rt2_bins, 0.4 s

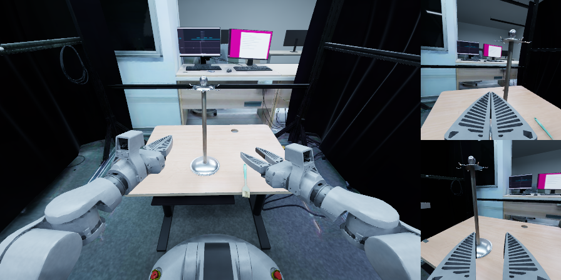R 356 -119 203, 87 46 -18, 47 -88 -4, 59. L 377 166 248, 95 -29 -12, -29 -96 6, 0. Base. Camera -121 26 568, 84 0 -55, 0 -100 0

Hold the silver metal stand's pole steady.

0 155 152 138 132 120 149 127 146 109 149 133 116 114 255 128 128 128
